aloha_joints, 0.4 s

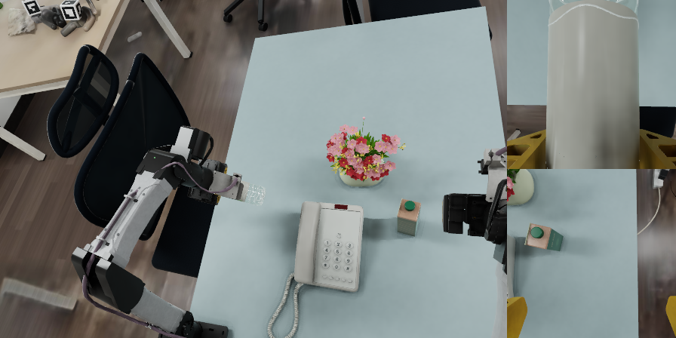R joints -12 76 98 -85 -6 -10, 269 -345 318, 47 2 -88, 1 -100 -2, 94. L joints -13 98 92 -68 -3 88, 365 239 191, 27 -1 -96, -95 17 -27, 51. Camera 3 -203 974, 43 37 -82, 18 -93 -33
[-0.223, 1.712, 1.601, -1.194, -0.046, 1.535, 0.54, -0.204, 1.320, 1.703, -1.476, -0.109, -0.172, 1.00]

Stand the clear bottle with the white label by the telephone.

[-0.455, 1.711, 1.663, -1.221, -0.167, 1.547, 0.11, -0.204, 1.320, 1.703, -1.476, -0.109, -0.172, 1.00]
